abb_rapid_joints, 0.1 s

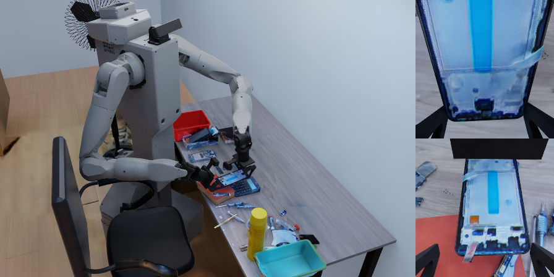R joints 2 -33 20 109 -4 -33 45, 486 -88 102, 34 71 -61, 90 -43 -1, 89. L joints 57 30 -80 -90 -33 33 87, 561 46 103, 5 11 -99, -89 45 1, 73. Camera 1248 -1262 1309, -47 68 -56, 82 57 0
T_ROB_R: MoveAbsJ [1.8,-33.4,20.3,108.9,-4.5,-33.0,45.1], vmax, fine, tool0;
T_ROB_R: g_MoveTo 89.5;
T_ROB_L: MoveAbsJ [57.2,29.7,-79.8,-89.9,-33.0,32.5,87.0], vmax, fine, tool0;
T_ROB_L: g_MoveTo 73.3;

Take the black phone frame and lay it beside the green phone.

T_ROB_R: MoveAbsJ [0.1,-32.0,21.7,107.1,-3.8,-32.2,44.7], vmax, fine, tool0;
T_ROB_R: g_MoveTo 86.7;
T_ROB_L: MoveAbsJ [57.2,29.6,-79.6,-90.1,-32.6,32.6,87.2], vmax, fine, tool0;
T_ROB_L: g_MoveTo 56.9;
